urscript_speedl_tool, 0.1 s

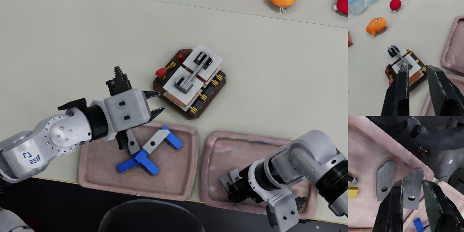R 115 870 75, -38 90 -20, -77 -42 -48, 20. L -28 723 205, 78 48 40, 32 25 -91, 19. Camera 916, 0 97 25, 100 0 0

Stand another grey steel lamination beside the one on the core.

speedl(in_tool([-0.048, 0.075, 0.030, -0.57, 0.20, -0.24]), a=5) # right
rq_move(255) # right
speedl(in_tool([-0.008, 0.057, -0.009, -0.45, 0.08, 0.49]), a=5) # left
rq_move(193) # left
